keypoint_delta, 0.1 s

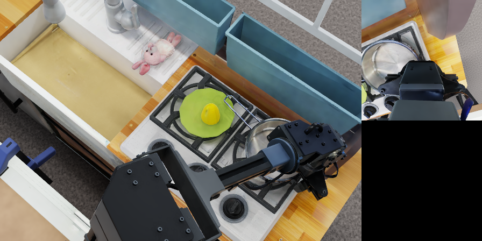R 187 704 190, 1 100 -1, 49 -1 -87, 26. Camera 753, 0 93 38, 100 0 0

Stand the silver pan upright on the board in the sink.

R500505499508499476483500522
